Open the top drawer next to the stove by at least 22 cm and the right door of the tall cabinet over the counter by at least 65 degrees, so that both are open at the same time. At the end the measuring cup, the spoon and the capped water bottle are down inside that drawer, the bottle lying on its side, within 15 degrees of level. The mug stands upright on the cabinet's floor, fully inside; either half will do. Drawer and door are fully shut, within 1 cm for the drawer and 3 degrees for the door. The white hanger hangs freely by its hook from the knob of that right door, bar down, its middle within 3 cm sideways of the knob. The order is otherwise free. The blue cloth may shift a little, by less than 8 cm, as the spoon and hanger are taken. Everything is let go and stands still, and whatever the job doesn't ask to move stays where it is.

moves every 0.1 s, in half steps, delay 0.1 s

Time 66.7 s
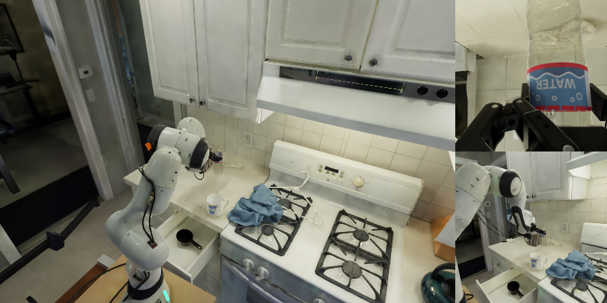C531 R487705571562553558433499574059e458610436

R502472453494502503490
R497492461494504503490
R496498467494504503490
R497498470495504501490
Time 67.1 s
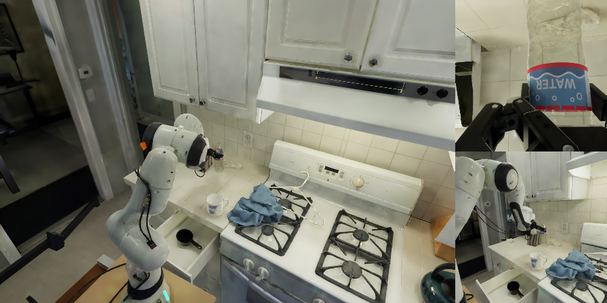C531 R488700569562553558432499574059e457606432

R497496473496504502490
R499494474
R499492474
R498492476
R498492476
R499492474
R499492474
R498492476
R498492476
R498492476
R498492476
R498492476
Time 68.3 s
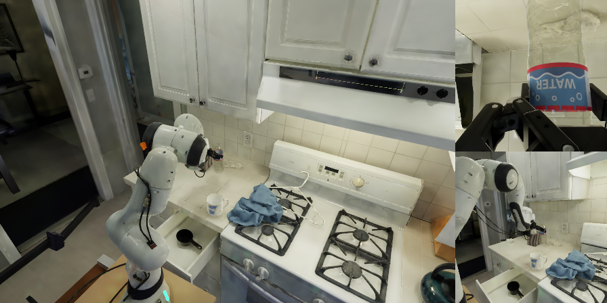C531 R488700568562554557432499574059e457606432

R500492477
R502492480
R503496488
R503498495
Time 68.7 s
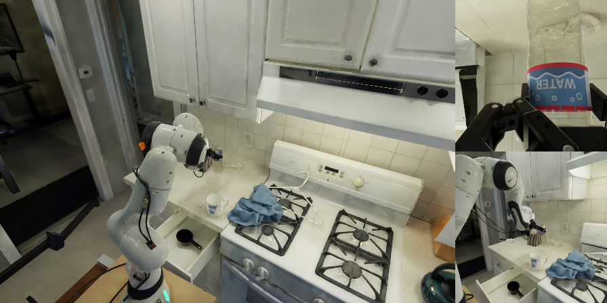C531 R487699566562555556433499574059e456604430

hold
hold
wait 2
R495498481496506511490
R487494462491512523490
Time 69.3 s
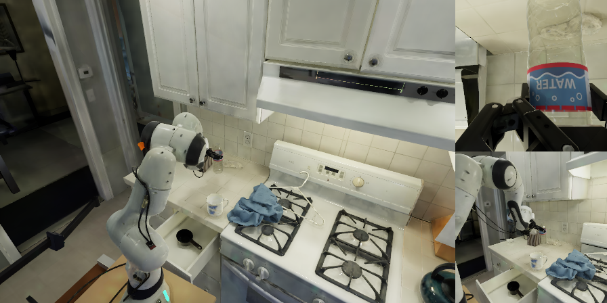C531 R487699565562556555434499575059e456603429

R480488444487518534490
R471480434488518540490
R470478429489518542490
R470478424489518542490
